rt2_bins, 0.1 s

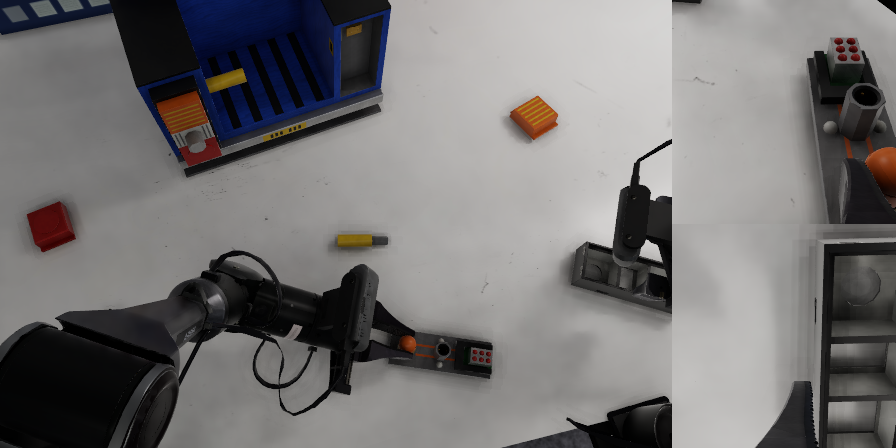R 187 -343 73, 0 0 -100, 86 -52 0, 71. L 172 -36 34, -37 -82 -44, -91 41 0, 20. Camera 91 66 683, 36 -9 -93, -24 -97 0

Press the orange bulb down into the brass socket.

0 128 128 128 128 128 128 72 128 128 128 127 128 127 236
